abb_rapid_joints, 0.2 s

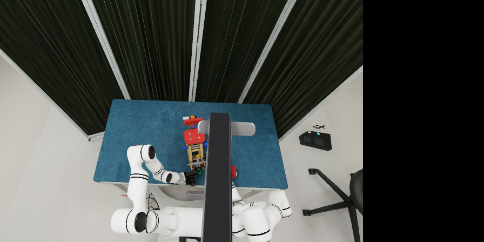R joints 21 -102 0 -91 -89 78 -12, 332 -77 121, 18 77 -62, 86 18 48, 37, tips -9 73 133, -8 132 140, -15 90 84, -33 89 79, -52 94 76. L joints -89 -95 7 -101 20 22 241, 290 -53 63, 44 -90 -2, -4 0 -100, 19, tips -7 71 134, -5 115 140, 5 84 86, 23 85 82, 42 91 79. Camera -11 51 1268, 48 1 -88, 4 -100 1
T_ROB_R: MoveAbsJ [20.9,-102.0,0.0,-91.4,-89.1,77.7,-11.8], vmax, fine, tool0;
T_ROB_R: g_MoveTo 37.3;
T_ROB_R: Set_thumb [-9.2,72.6,133.1];
T_ROB_R: Set_index [-8.2,131.6,139.6];
T_ROB_R: Set_middle [-14.7,89.7,84.2];
T_ROB_R: Set_ring [-32.5,89.2,79.3];
T_ROB_R: Set_little [-51.7,94.3,76.4];
T_ROB_L: MoveAbsJ [-88.5,-94.7,7.3,-100.8,20.1,21.9,241.3], vmax, fine, tool0;
T_ROB_L: g_MoveTo 18.7;
T_ROB_L: Set_thumb [-7.3,71.4,134.0];
T_ROB_L: Set_index [-4.9,114.5,140.5];
T_ROB_L: Set_middle [5.5,83.6,86.4];
T_ROB_L: Set_ring [23.3,84.8,81.7];
T_ROB_L: Set_little [41.9,91.3,79.1];

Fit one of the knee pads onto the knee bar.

T_ROB_R: MoveAbsJ [19.8,-94.0,-1.4,-97.7,-90.8,78.9,-10.4], vmax, fine, tool0;
T_ROB_R: g_MoveTo 44.9;
T_ROB_R: Set_thumb [-9.2,72.8,133.0];
T_ROB_R: Set_index [-8.2,131.4,139.5];
T_ROB_R: Set_ring [-32.6,89.1,79.4];
T_ROB_L: g_MoveTo 0.0;
T_ROB_L: Set_thumb [-7.2,71.2,134.1];
T_ROB_L: Set_index [-4.9,113.9,140.2];
T_ROB_L: Set_middle [5.5,83.6,86.6];
T_ROB_L: Set_ring [23.4,84.8,81.9];
